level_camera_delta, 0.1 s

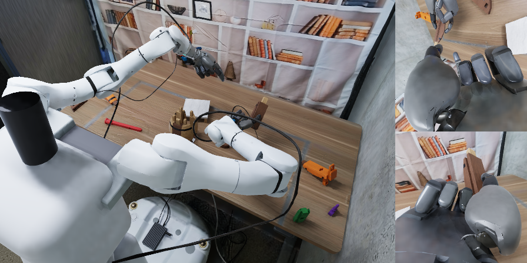R 262 789 828, 79 -30 53, 26 -63 -73, 31, tips -61 -144 232, -61 -188 232, -28 -136 138, -7 -141 132, 7 -152 120. L 107 665 931, 52 57 -64, 13 69 71, 30, tips -65 147 220, -65 187 221, -32 148 126, -15 158 120, 5 162 111. Camera 965, 0 73 68, 100 0 0

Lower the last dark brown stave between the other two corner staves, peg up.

R472482510496495482469t500501500i500501500 L527486513489497501503t500500500i500500500m500500500
